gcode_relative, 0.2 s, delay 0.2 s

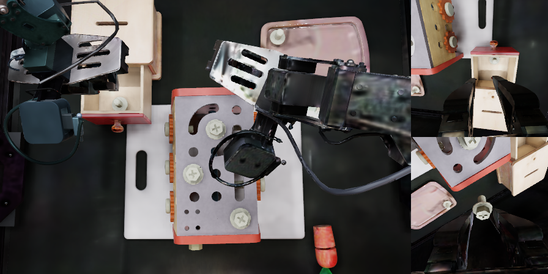R 151 -44 236, 39 27 -88, 25 89 39, 30. L 136 164 195, -16 -17 -97, -4 99 -17, 22. Camera 1 4 698, 12 1 -99, 0 -100 -1

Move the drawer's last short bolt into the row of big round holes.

T1 G91 G1 X-6.9 Y0.1 Z0.3 A-4.4 B1.5 C2.9 S0.0
T2 G91 G1 X12.0 Y7.0 Z-23.5 A3.5 B0.9 C-0.8 S22.1
